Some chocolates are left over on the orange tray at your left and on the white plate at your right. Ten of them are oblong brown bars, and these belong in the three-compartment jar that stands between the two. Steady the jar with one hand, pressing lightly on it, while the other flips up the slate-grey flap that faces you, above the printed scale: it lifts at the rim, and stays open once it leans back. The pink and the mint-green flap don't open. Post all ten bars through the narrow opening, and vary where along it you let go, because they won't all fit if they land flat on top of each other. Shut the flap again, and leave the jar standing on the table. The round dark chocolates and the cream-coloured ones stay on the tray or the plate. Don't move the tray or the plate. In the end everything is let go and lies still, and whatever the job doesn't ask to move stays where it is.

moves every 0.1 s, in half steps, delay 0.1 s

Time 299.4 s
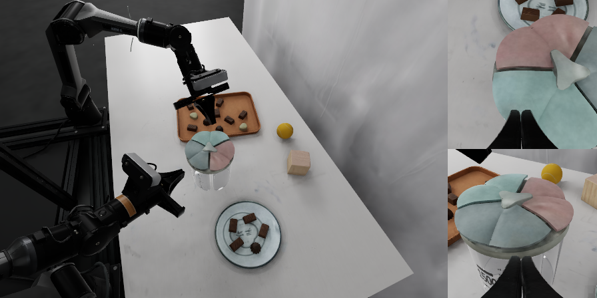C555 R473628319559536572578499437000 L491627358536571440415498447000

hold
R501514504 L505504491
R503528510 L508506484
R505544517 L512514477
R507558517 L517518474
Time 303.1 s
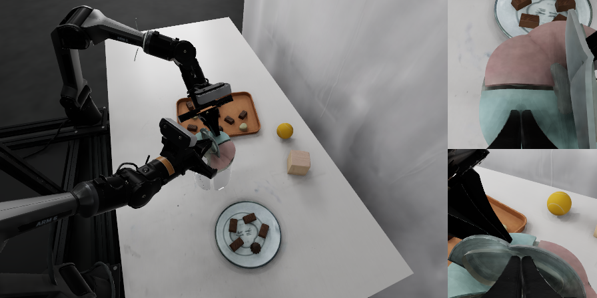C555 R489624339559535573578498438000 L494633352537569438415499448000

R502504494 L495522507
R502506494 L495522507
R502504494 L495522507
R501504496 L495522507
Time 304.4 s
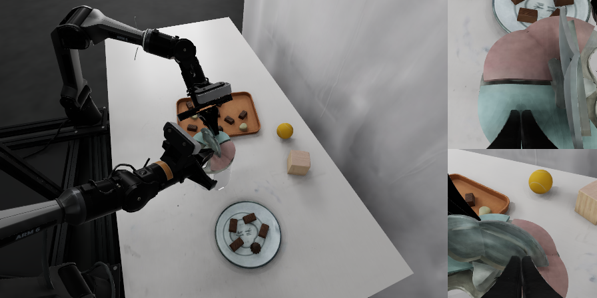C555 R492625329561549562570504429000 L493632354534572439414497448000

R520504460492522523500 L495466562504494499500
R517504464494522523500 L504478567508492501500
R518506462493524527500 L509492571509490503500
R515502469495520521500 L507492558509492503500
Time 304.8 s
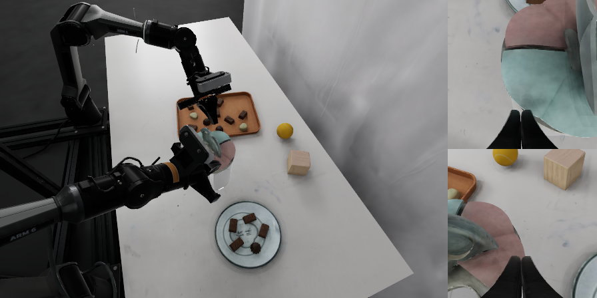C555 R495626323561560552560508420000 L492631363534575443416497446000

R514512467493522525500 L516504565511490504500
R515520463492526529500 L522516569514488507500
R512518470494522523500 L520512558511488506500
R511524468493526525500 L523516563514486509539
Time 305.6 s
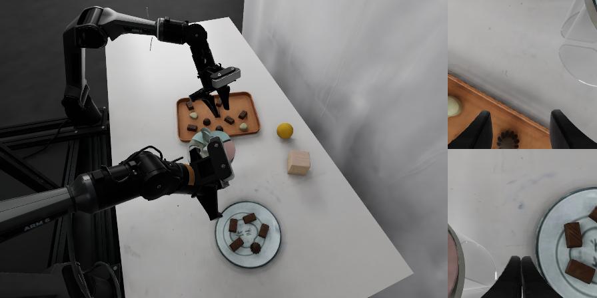C555 R500631312555578530532514406005 L497639381531585458423497437038

R511530468492524518539 L521514554513486506500
R512538466490528518519 L522522558514484507500
R513544462487530519506 L524528564516482510500
R511536470490526516500 L520520553514484507500
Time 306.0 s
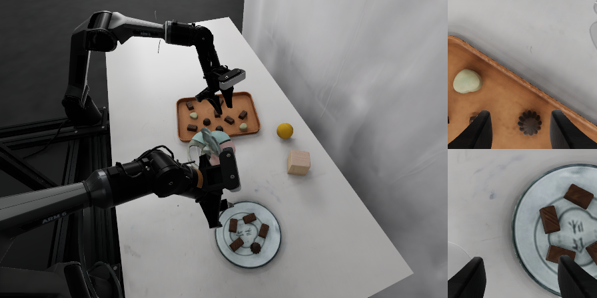C555 R502637306549586516514511402048 L500646390528590467428498431038

R511546468489528513500 L516526550514484507500
R512550472488528511500 L516526546513486506500
R512552470488528511500 L516526544513486506500
R507548479489522507500 L513520534509488505500
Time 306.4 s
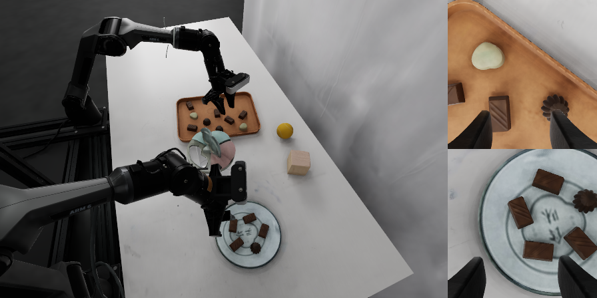C555 R504644301545589503497505400048 L502653396525594476433498426038

R503540486492516504500 L508510526507492505500
R501534492493510502500 L508502520504494501500
R498530495495508502500 L507498515504494499500
R494530498495504502500 L508496513504494499500
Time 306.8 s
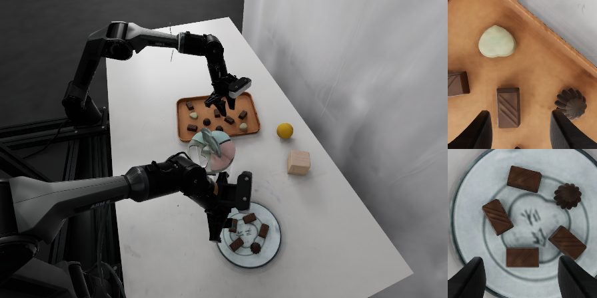C555 R506649299544590496488501401048 L502657398522595478435498424038

R494528500497504503500 L508494513503494499500
R494528500497502503500 L507494511
R494528500497502503500 L509494512503496499500
R494526500497502503500 L509492512
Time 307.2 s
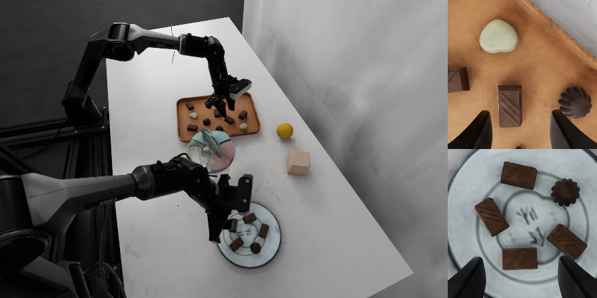C555 R506652298543590494485500401048 L502659398520596479436497424038

R494520500 L507490511
R493514502 L507486509
R493512502 L507484509
R493510502 L507484509
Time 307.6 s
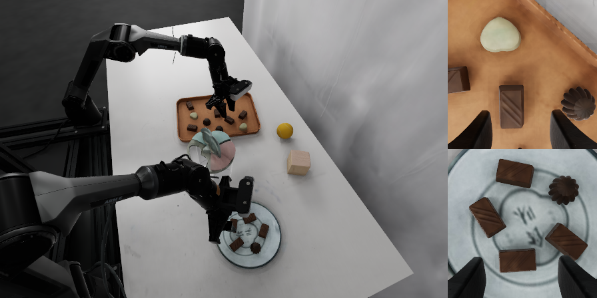C555 R506653298542590492484499401048 L502660399520596480436497423038

R493510502 L507484509
R491510501 L506486508
R493508502 L502490505
R496506501 L501492504
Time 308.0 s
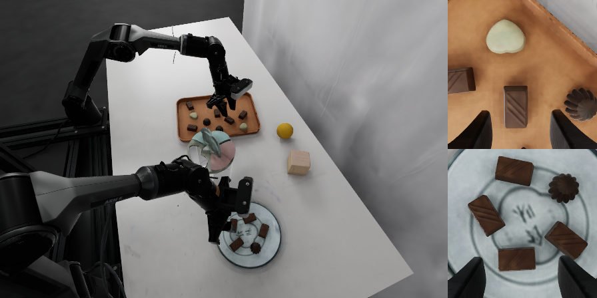C555 R505654298542591492485499401048 L503659399521596480437498423038

L501494503
L501494503
L502494501
L500496500
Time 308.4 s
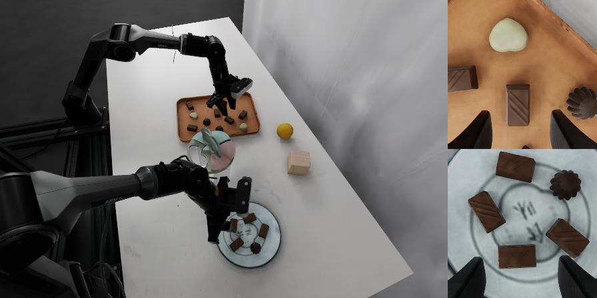C555 R505655298542591493485499401048 L503659400521596481437498423038

hold
hold
hold
hold
hold
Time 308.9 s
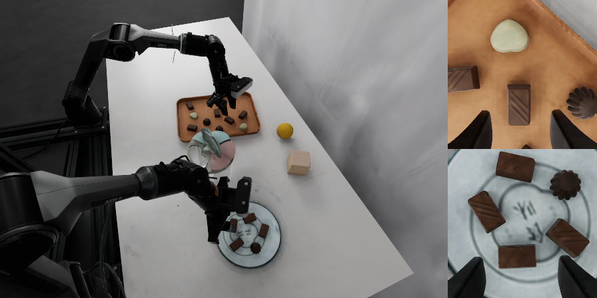C555 R505655298542591492485499401048 L503658400522596481437499423038

hold
L501512498
L505524498
L505548498502502501500
L510572497
L508576496
L505568498
L506544496
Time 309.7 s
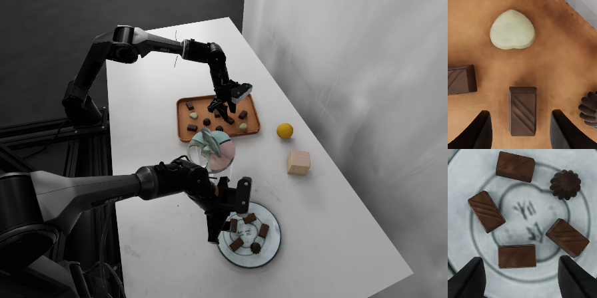C555 R505655298542591492485499401048 L503667401521596482437499422038

L506526494
L505516493
L505514493
L505514493
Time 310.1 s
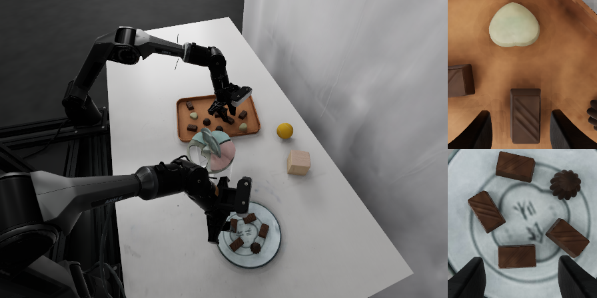C555 R505655298542591492485499401048 L504668401521596482437499422038

L505514493
L503512492
L503508492
L502504494498502499473
L499502497500502500473
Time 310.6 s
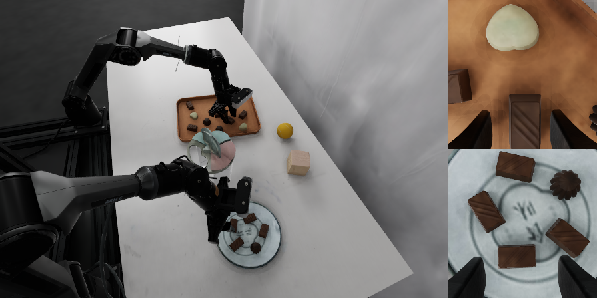C555 R505655298542591492485499401048 L504670400521596481437499423027

L500500500500500500484
L500500500500500500492
L499500502500500500492
L499500502500500500492
L498480499
L495462496
L480428478501512496490
L467394461503522491490
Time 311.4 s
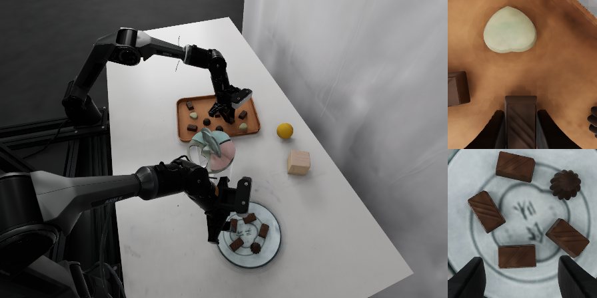C555 R505655298542591492485499401048 L504667399522596481436499423019

L447380439505530487490
L431386423505534485490
L420398413505534485490
L418406408505534485490
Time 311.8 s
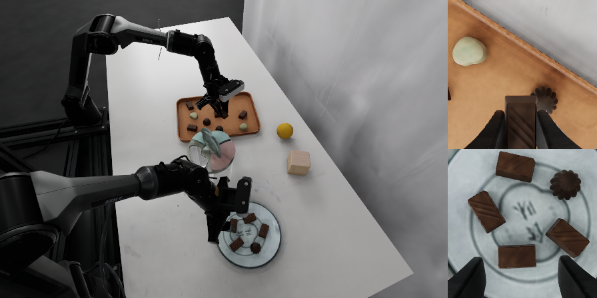C555 R505655298542591492485499401048 L494650388525595479424506436019

L422410407507532481490
L424412408507532479490
L435424420507528481490
L445436432508524484490
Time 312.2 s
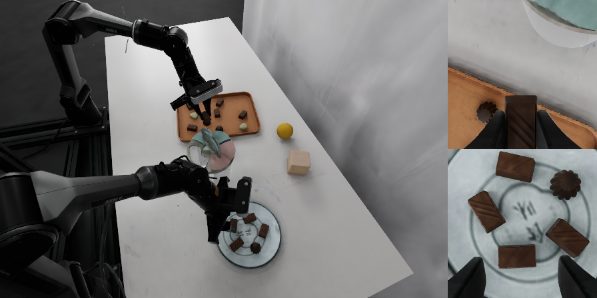C555 R505655298542591492485499401048 L481636372529593476414514451019

L455444442507520486490
L468458459506514489490
L476462453506512489490
L477464443506512489490
